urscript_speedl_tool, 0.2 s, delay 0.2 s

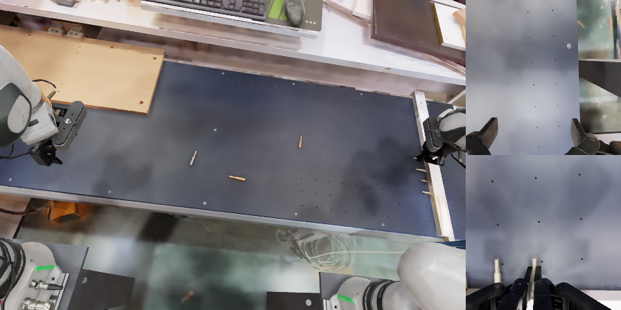R 811 824 442, 0 100 0, 17 0 99, 7. L -388 708 351, 1 100 0, -18 0 -98, 89. Camera 838, 10 89 45, 99 -11 0

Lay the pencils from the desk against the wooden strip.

speedl(in_tool([0.002, 0.000, -0.004, 0.00, 0.02, -0.02]), a=5) # right
rq_move(122) # right
speedl(in_tool([0.000, 0.000, 0.000, 0.00, 0.00, 0.00]), a=5) # left
rq_move(0) # left
